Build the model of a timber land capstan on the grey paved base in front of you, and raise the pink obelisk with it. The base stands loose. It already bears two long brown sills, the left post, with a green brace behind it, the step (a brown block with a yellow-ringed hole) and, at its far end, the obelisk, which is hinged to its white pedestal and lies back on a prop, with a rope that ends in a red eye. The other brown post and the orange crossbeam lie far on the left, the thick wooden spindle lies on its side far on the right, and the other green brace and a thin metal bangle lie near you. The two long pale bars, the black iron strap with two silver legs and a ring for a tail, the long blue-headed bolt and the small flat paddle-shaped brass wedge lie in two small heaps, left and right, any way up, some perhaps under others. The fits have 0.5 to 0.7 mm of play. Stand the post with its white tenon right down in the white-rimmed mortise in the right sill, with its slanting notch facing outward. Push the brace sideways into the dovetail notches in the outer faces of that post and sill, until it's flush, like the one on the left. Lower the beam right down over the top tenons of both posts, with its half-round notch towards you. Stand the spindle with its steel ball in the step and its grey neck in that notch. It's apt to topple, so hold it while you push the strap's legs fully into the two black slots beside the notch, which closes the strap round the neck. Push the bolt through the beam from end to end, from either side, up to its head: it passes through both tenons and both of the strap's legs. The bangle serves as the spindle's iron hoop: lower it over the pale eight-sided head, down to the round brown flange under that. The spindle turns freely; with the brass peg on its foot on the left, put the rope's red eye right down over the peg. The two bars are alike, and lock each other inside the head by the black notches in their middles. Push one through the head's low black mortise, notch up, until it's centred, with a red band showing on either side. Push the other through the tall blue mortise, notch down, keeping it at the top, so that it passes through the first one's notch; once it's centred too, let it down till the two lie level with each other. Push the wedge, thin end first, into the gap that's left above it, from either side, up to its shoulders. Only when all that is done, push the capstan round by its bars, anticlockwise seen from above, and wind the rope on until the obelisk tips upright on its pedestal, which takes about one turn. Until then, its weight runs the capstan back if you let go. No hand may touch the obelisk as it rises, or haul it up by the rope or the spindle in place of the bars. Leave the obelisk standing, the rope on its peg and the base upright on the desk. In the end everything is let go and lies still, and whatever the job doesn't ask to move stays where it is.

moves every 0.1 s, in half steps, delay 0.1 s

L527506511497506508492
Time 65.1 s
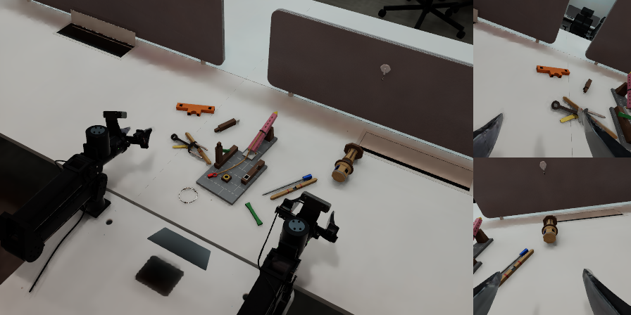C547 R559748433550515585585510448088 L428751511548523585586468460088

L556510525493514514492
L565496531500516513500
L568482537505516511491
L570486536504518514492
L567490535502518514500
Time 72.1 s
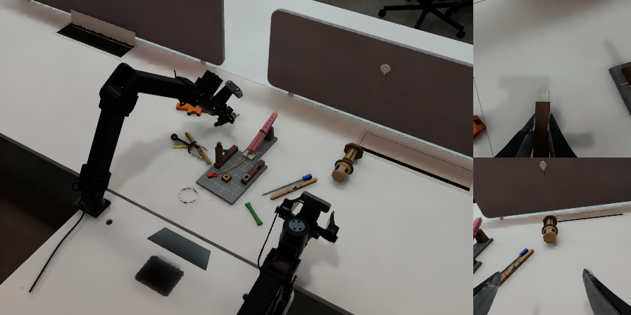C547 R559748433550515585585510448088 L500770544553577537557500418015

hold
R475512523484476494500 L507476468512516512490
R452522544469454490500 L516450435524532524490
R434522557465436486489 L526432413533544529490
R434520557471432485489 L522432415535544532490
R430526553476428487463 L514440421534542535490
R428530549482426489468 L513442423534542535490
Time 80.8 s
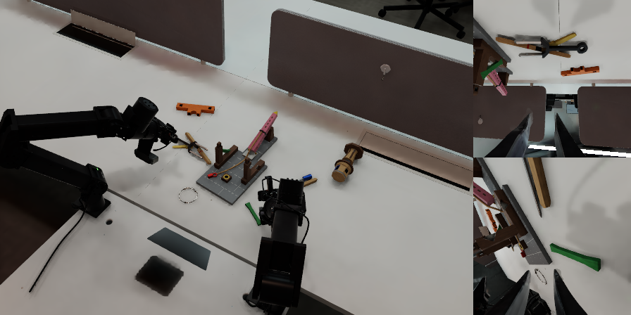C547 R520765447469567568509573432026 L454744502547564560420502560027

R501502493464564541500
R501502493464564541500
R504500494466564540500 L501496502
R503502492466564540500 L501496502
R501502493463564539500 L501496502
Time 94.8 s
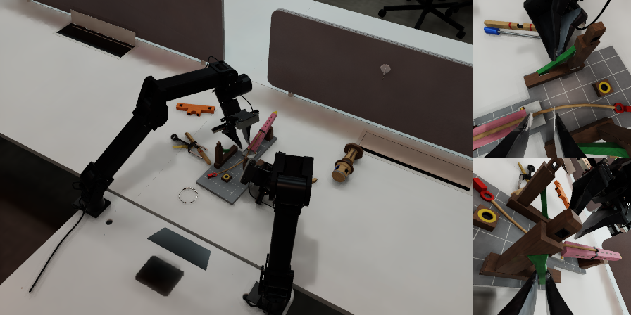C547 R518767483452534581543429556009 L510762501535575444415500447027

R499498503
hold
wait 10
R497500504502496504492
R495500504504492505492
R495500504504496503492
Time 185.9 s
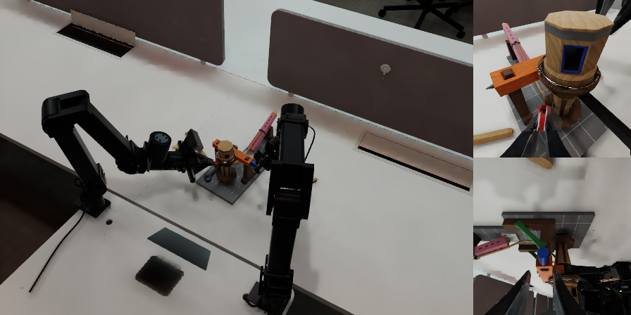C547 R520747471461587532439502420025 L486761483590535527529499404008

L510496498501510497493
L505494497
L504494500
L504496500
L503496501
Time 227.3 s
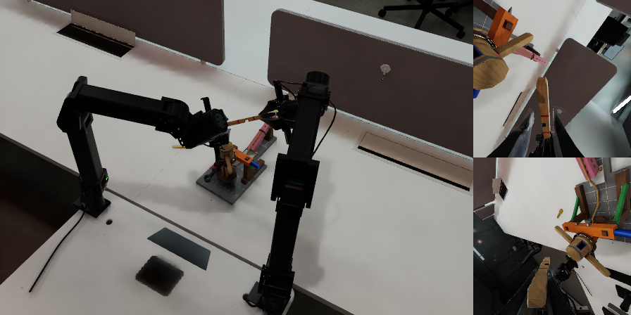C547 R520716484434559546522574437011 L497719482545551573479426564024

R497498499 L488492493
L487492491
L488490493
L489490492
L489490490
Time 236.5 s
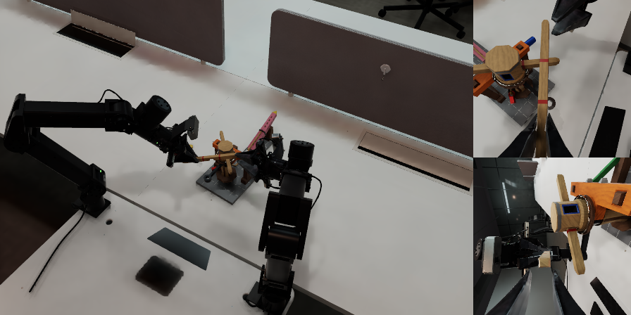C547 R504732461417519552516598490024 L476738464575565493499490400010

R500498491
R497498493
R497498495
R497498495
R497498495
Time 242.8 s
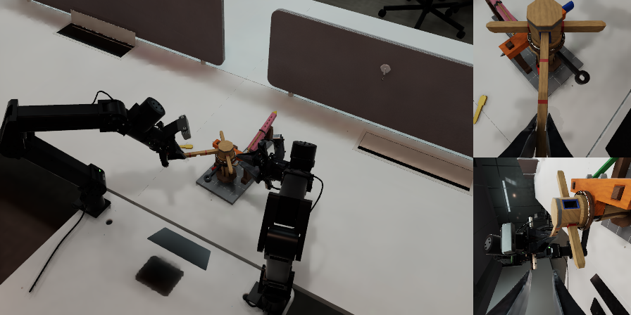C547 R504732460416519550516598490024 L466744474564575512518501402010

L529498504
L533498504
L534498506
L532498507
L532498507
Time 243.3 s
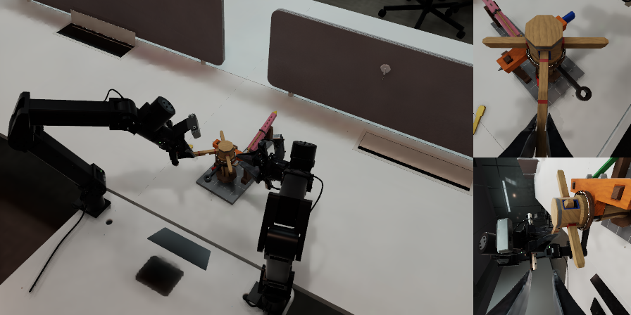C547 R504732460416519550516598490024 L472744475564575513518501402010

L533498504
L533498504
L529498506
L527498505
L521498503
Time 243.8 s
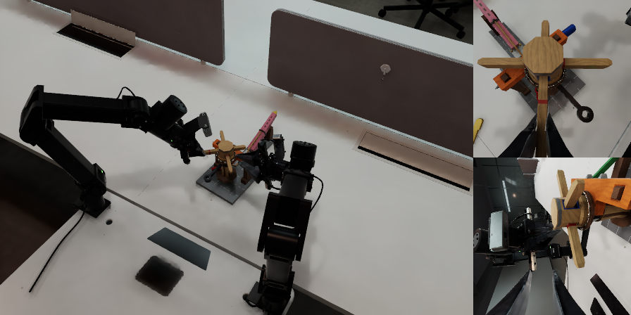C547 R504732460416519550516598490024 L480744476564575513518501402010

L517500503
L517500503
L512498503
L512498503
L512500503
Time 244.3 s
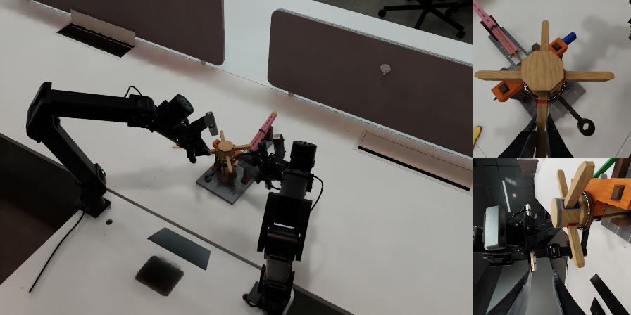C547 R504732460416519550516598490024 L484744477564575513518501402010

L510498502
L504500500
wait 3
L503500501
L504498503499502498500
L502498504
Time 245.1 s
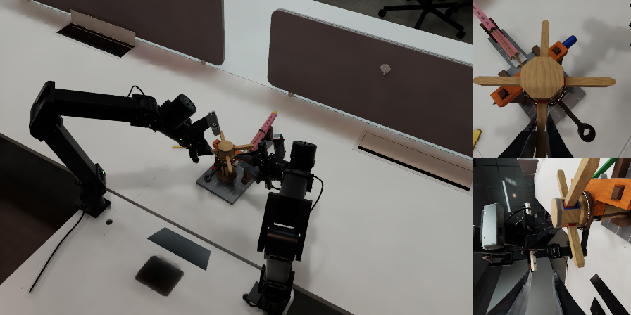C547 R504732460416519550516598490024 L486744477565575513518501402010

hold
hold
hold
L500502500500500500490
L499504498
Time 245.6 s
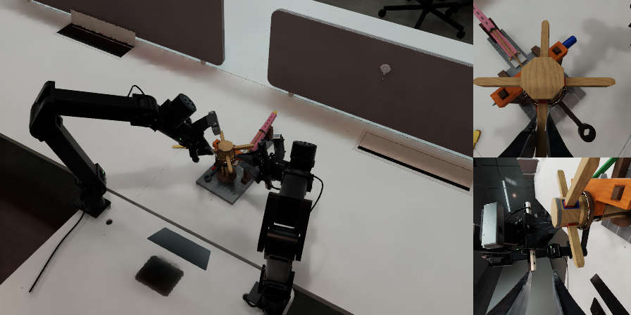C547 R504732460416519550516598490024 L486744478565575512518500402010

L497506499
L497508499
L497510499
L498512501
L498510501
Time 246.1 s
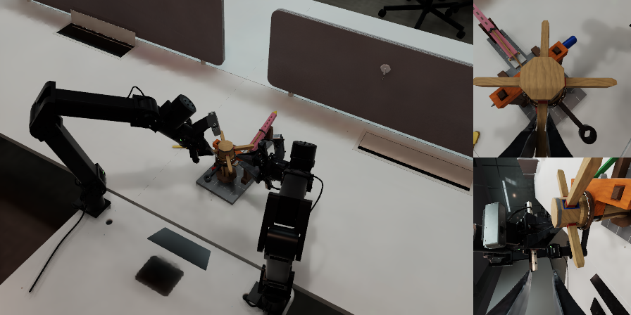C547 R504732460416519550516598490024 L486745478565575512518500402010

L497508499
L495508498
L495508498
L495508498
L496508500
L496506500
L497504499
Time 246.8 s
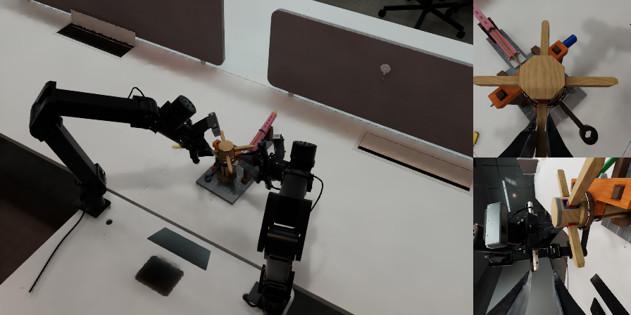C547 R504732460416519550516598490024 L486745478565575512518500402010

L497504499
hold
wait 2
L497502499498498501514
L497500499498500501513
L484484499498496501511
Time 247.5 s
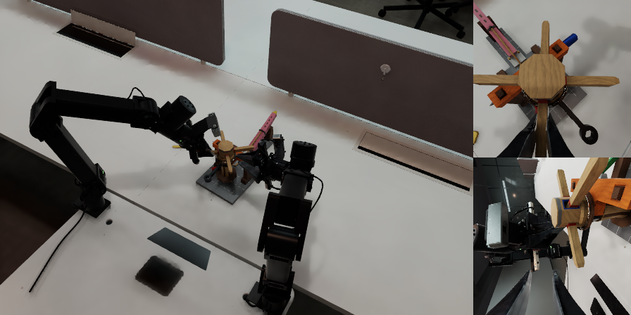C547 R504732460416519550516598490024 L486746477565575512518500402016

L473464495497492499500
L476462500492474497500
L486470507488458497500
L491480513481440498500
L492480517479428497500
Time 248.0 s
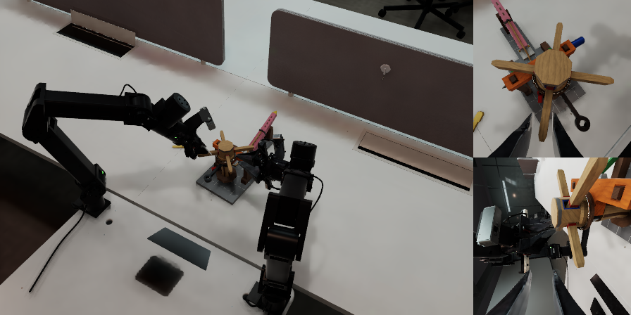C547 R504732460416519550516598490024 L481740477562576520536495407022

L493484519477422498505
L493486519477420498505
L491490519476420496500
L490492520478418495500
L489494523479418497500
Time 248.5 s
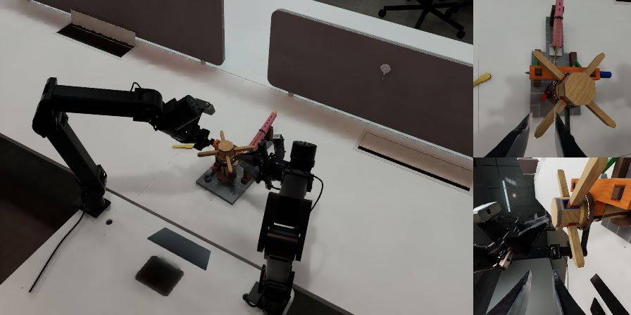C547 R504732460416519550516598490024 L481737481545580539581482444027

L488498526479420497500
L485504529479420497500
L481508531479420497500
L479516536479420497506
L477520540479420499506
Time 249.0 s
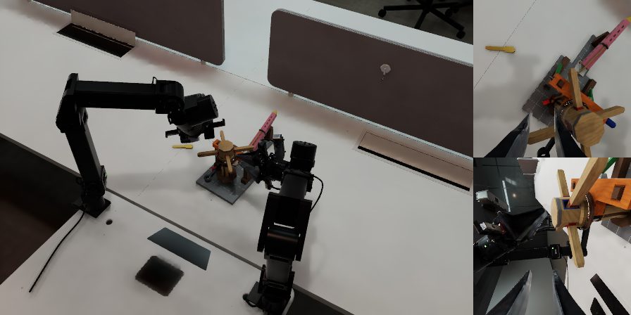C547 R504732460416519550516598490024 L479737487520587545597475505028

L474530543478420499500
L470538545477422498500
L470548549477422498500
L472552553479422497500
L473552555479422497500
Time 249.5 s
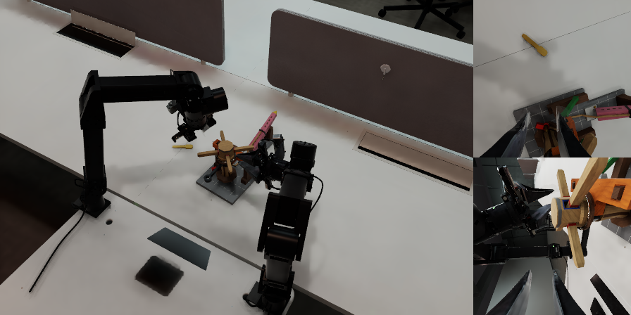C547 R504732460416518550516598490024 L474746498495594535573480565032

L472550553479424497500
L471552551477424498500
L471552551477424498500
L475546545479432499500
L478540537481440498500
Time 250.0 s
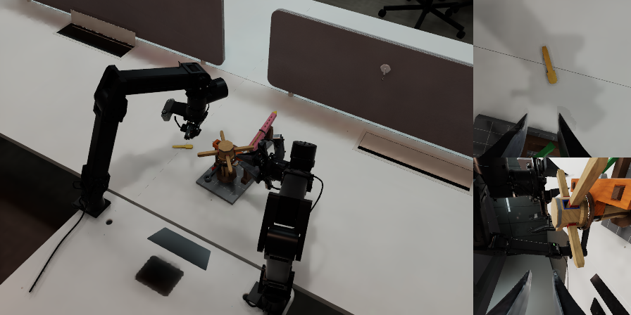C547 R504732460416518550516598490024 L468759513483598512522492597032

L484526523486456498500
L488518512489468501500
L493506503494484501500
L494502496495494503500
L496498495
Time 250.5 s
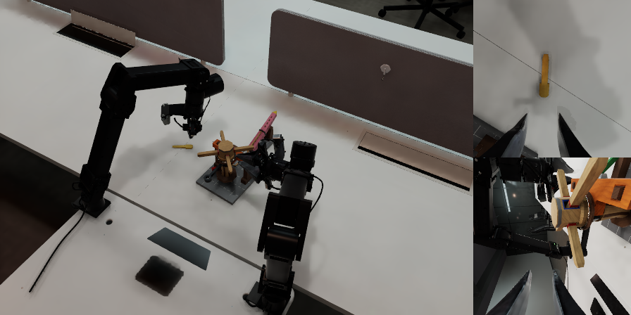C547 R504732460416518550516598490024 L466765518483599500495499600032

L496498495
L493500494
L493500494
L496500495
L496498497
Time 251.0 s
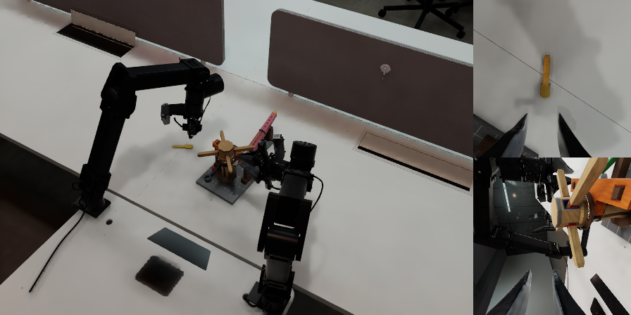C547 R504732460416518550516598490024 L465765518483598499494500600032

hold
hold
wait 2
L498524501500504500500
L498548501501508497500
L499558503501510497500
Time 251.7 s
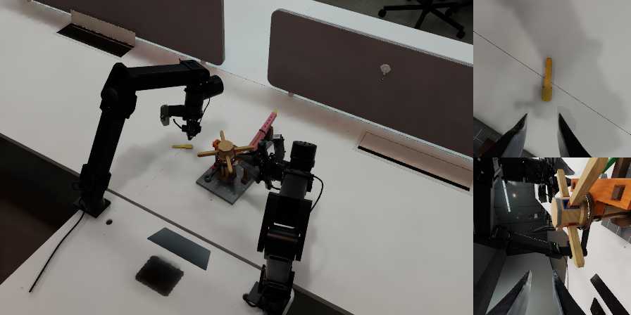C547 R504732460416518550516598490024 L464767517481598498495501600032

L503552505503510496500
L503536505503508496500
L502526504
L500520504
L500520504
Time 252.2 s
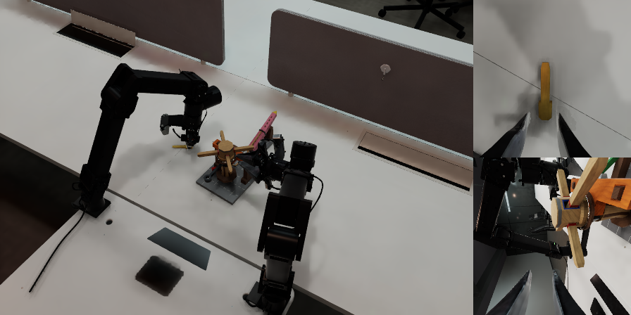C547 R504732460416518550516598490024 L464776517483599499499501600032

L499516503
L499508503
L499504503500502500468
L501502502500502500468
L501502502500502500482
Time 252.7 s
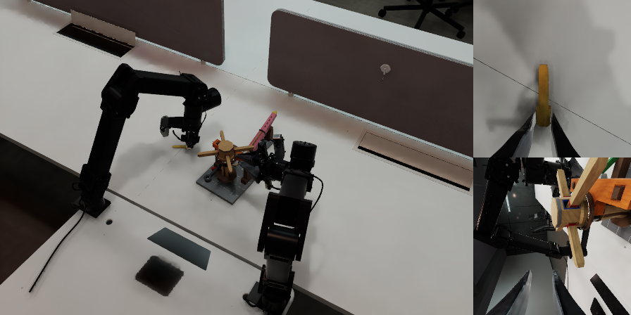C547 R504732460416518550516598490024 L464778517483599499500501600017

L501502502501502502486
L501502502501500502486
L500502500500500500486
L498494501
L500484500
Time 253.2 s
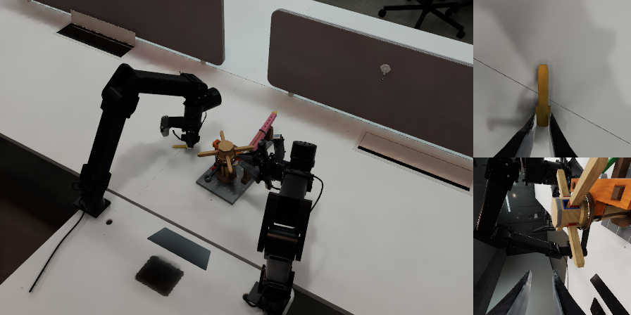C547 R504732460416518550516598490024 L464778517483599499500501600016

L500464500
L497446499
L496460497
L496480495
L496494497
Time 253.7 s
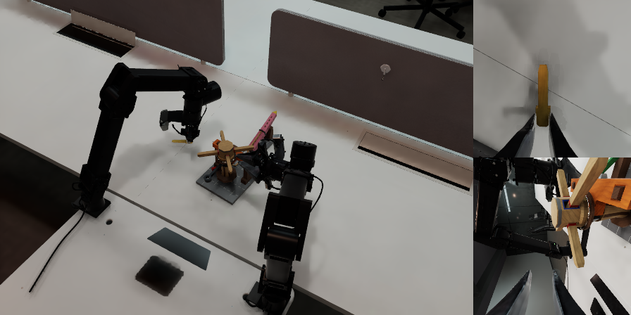C547 R504732460416518550516598490024 L464772518483599499500501600016

L499494498
L499494498
L499494498
L500494500
L500494500
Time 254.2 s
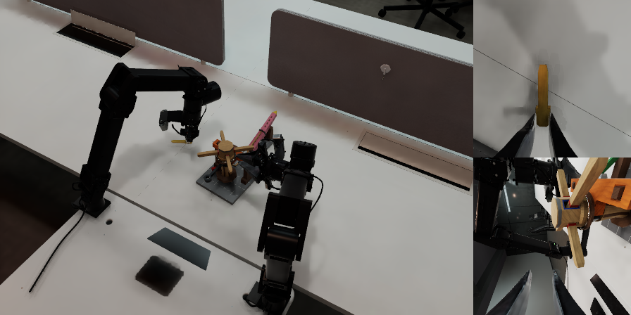C547 R504732460416518550516598490024 L464772517483598499500501600015

hold
hold
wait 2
R503510483521504484500 L504488489501524502490
R504522465541506465500 L505474478503546501490
R506528460554508455500 L504466471503560501490
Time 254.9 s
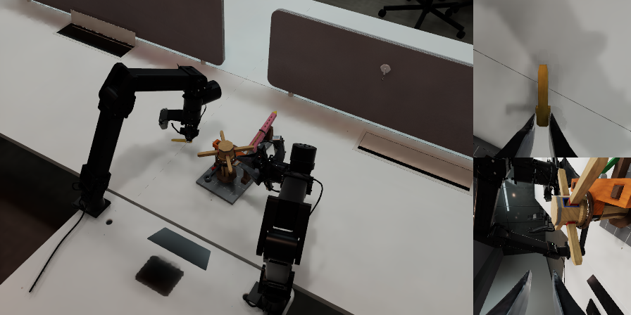C547 R504733457417519552521598497024 L464770516483599501508501600015

R508530461555508452500 L503468472501562502490
R507530464555508452500 L502472475501562502490
R508528465557506451500 L503472472502562504490
R507530472557506451500 L503470472502562504490
R503530479557508451500 L503470472502564504490
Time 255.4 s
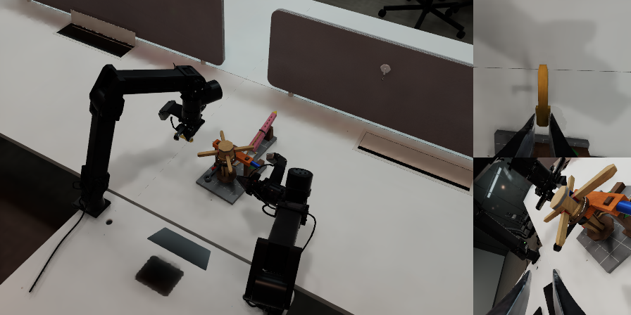C547 R505739447427522565554577535024 L466762509486599509553500585015

R499532494557508451500 L502470475502564504490
R494532507557508451500 L503470474502564504490
R486534535558510453500 L503470474502562504490
R478534561558510455500 L505470473503562501490
R479522574554510459500 L503470474503562501490
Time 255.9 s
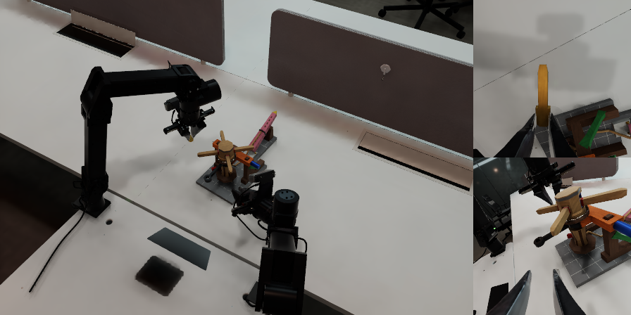C547 R502750448436517575576534556024 L467753502492599514587500549015

R480508576554510464500 L506470475504564503490
R486500560542508476500 L506472475502564504490
R493494541530508484500 L508472474504562503490
R498490519518506492500 L508472474503562501490
R501496506507504497500 L510472473502564499490
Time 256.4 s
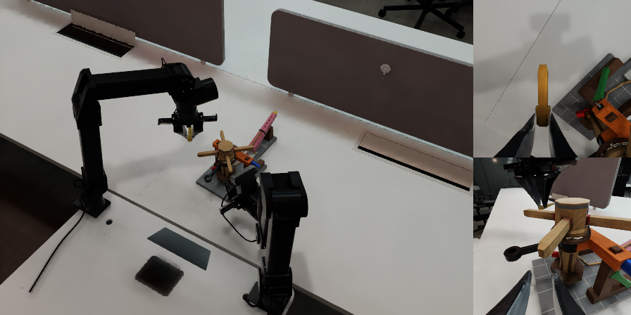C547 R497754461442508581581501558024 L468746495499598517600501503015

R503498501 L510476473500564500490
L511478471500564500490
L511484471503562501490
L511484471502562499490
L511490473502564499490
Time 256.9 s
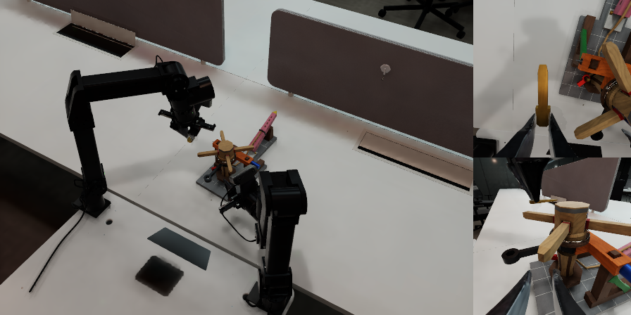C547 R497754462443507582582499558024 L469740488507599516589501455015

L511494473502564499490
L512500470502564499490
L514504469502564499490
L515508471501562497490
L515508471501562497490
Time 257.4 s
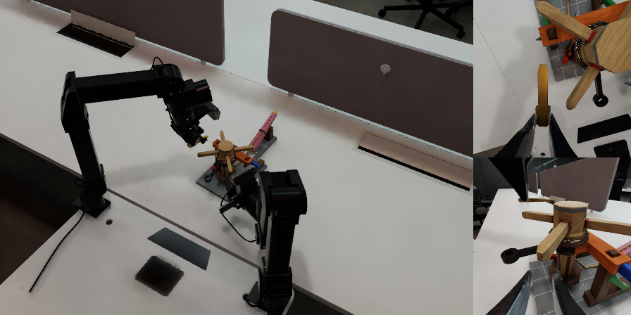C547 R497754462443507582582499557024 L470739481513599511557502418015

L517506475501556497490
L516506477501552497490
L512506483501538497490
L511506486501526497490
L510504493498514496490
